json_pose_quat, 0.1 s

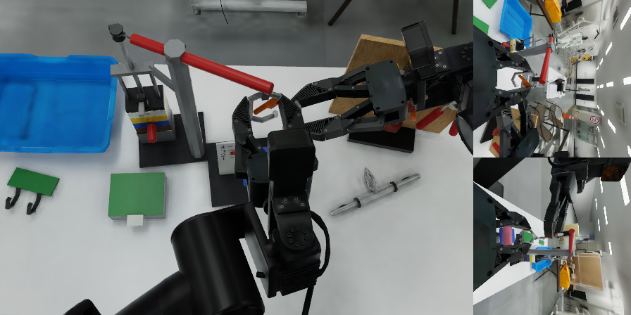R 479 -79 342, -14 93 -35, 99 12 -7, 40. L 470 -20 398, 93 11 -35, 12 -99 -1, 47. Camera 171 15 1012, 33 0 -94, 1 -100 0
{"right": {"position": [0.479, -0.079, 0.342], "rotation": [0.447, -0.559, -0.600, -0.356], "gripper": 0.040}, "left": {"position": [0.470, -0.020, 0.398], "rotation": [0.037, -0.821, -0.048, -0.567], "gripper": 0.047}}

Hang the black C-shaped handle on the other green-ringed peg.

{"right": {"position": [0.480, -0.086, 0.342], "rotation": [0.447, -0.559, -0.600, -0.357], "gripper": 0.027}, "left": {"gripper": 0.029}}
